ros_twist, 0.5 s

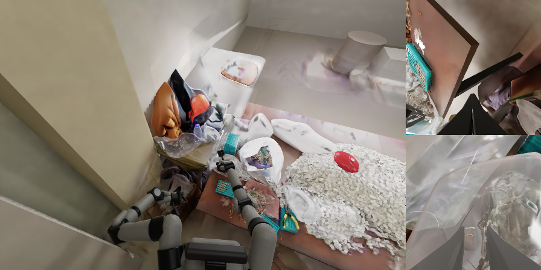R 634 -53 50, 52 18 -83, 34 -94 1, 23. L 344 175 55, 12 -70 -70, -11 69 -71, 0. Camera -72 33 1257, 63 4 -77, 6 -100 0

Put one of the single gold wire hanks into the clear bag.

right_twist: {linear: {x: 0.002, y: -0.003, z: 0.004}, angular: {x: -0.01, y: 0.00, z: 0.00}}
right_gripper: {position: 0.024}
left_twist: {linear: {x: 0.000, y: 0.000, z: 0.000}, angular: {x: 0.00, y: 0.00, z: 0.00}}
left_gripper: {position: 0.000}
